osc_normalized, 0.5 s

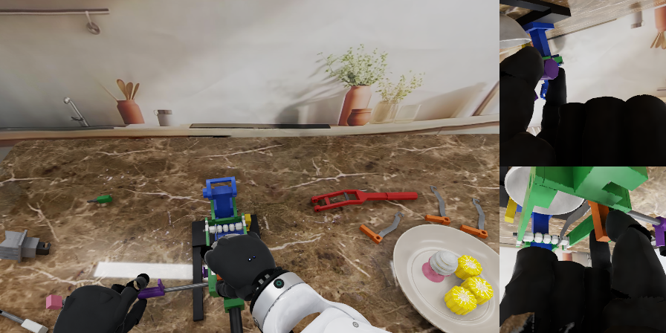R 362 49 131, -6 71 -71, -99 -15 -7, 8, tips 13 -140 193, 19 -149 181, -25 -133 94, -8 -135 88, 8 -125 80. L 345 174 102, 51 -64 -57, 80 11 59, 13, tips -1 138 196, 5 154 185, -23 131 94, -13 128 84, 4 124 76. Camera 160 -10 625, 69 0 -73, 0 -100 0

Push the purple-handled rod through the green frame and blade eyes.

[0.017, 0.009, 0.043, -0.016, 0.089, 0.003, 1.00, 0.000, 0.000, 0.000, 0.000, 0.000, 0.000, 0.000, 0.000, 0.000, 0.000, 0.000, 0.000, 0.000, 0.000, 0.000, 0.000, 0.000, 0.000, 0.000, 0.000, 0.000, 1.00, 0.000, 0.000, 0.000, 0.000, 0.000, 0.000, 0.000, 0.000, 0.000, 0.000, 0.000, 0.000, 0.000, 0.000, 0.000]
